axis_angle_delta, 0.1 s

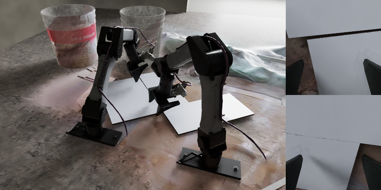R 237 40 23, 13 11 -99, -77 -62 -17, 87. L 460 225 31, 7 -33 -94, -80 -58 15, 86. Camera -530 -154 644, 78 26 -57, 32 -95 0

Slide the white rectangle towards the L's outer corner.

right rotation: -0.45 0.52 -0.73 0.1
left position: -0.1 0.0 -0.4; rotation: -0.09 1.00 0.00 1.2; gripper: 8.7
